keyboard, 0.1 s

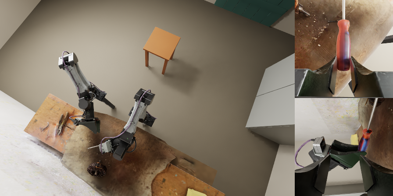R -331 981 13, 12 8 -99, -1 100 8, 60. L -240 1046 -58, -77 63 -9, -25 -18 95, 26. Camera 1278, 0 97 23, 100 0 0

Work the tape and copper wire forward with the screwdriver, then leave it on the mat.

R> a19 r3 w6 i2 j6 z6 L> d24 r2 s8 q2 x26
